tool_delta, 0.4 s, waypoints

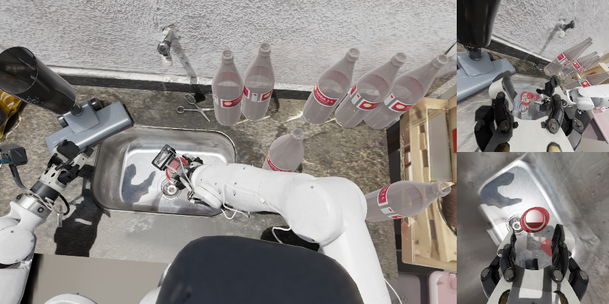R -152 960 237, -52 77 36, 57 0 82, 74. L -362 723 233, 45 13 88, 75 -58 -30, 69. Camera 904, 0 96 29, 100 0 0

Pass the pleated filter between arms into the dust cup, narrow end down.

R500499543500500500499 L500500500500500500501
